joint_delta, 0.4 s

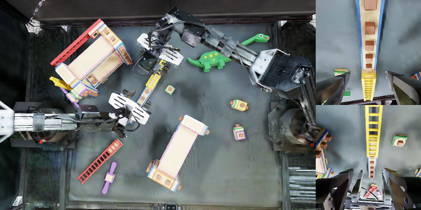R joints -33 42 -41 30 85 -92, 199 64 132, -39 31 -87, -53 -84 -6, 54. L joints 2 2 39 40 39 93, 104 114 61, 42 -26 -87, 52 86 0, 55. Camera -6 5 862, 10 6 -99, 0 -100 -6

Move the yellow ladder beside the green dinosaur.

R506531515508487495501 L501498503504503507501
